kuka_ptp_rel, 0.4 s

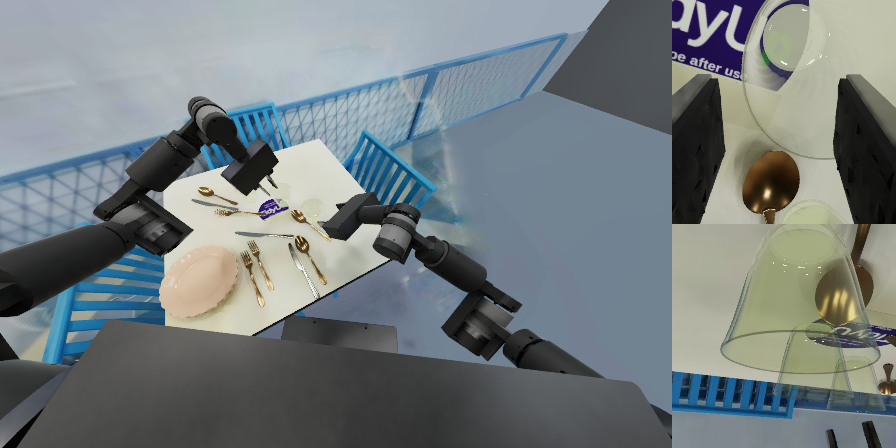R joints 139 -106 30 76 23 -67 15, 533 65 101, 45 58 -68, -82 58 -5, 86. L joints -144 -78 136 -80 -43 97 -102, 618 296 118, 21 -14 -97, 82 -51 25, 31. Torso joints 503. Base. Head 6 54. Camera 152 8 609, 56 6 -82, 10 -99 0

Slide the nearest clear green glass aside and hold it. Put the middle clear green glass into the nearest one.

R: PTP_REL {A1 0.72, A2 -1.28, A3 0.28, A4 -2.19, A5 0.78, A6 0.18, A7 2.57}
L: GRIP(31.6)
